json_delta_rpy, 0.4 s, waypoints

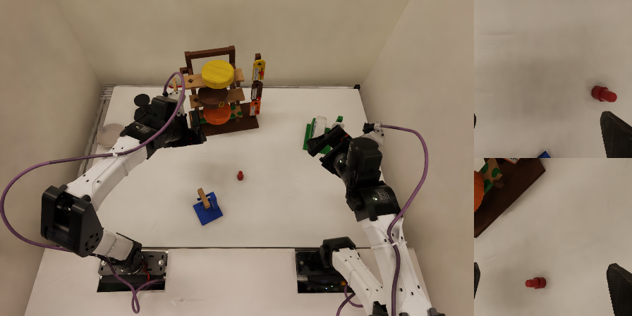R 266 -256 279, 90 6 -42, -23 -77 -59, 82. L 354 130 199, 63 -32 -70, -10 -93 34, 82. Camera -166 -8 964, 50 -1 -86, 0 -100 1

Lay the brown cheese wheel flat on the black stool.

{"left": {"position": {"x": 10.0, "y": -6.0, "z": -2.0}, "rotation": {"roll": -8.9, "pitch": -2.0, "yaw": 5.3}, "grip": 0.87}}
